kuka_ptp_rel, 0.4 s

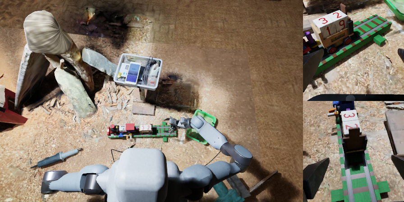R joints -22 32 -45 87 33 3 -44, 399 -117 212, 7 76 -64, 100 -9 0, 89. L joints 72 -32 47 -114 -21 -15 -39, 220 59 202, 73 -51 -45, -58 -82 0, 100. Camera 25 -30 1568, 40 1 -92, 3 -100 0

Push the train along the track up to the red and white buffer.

END
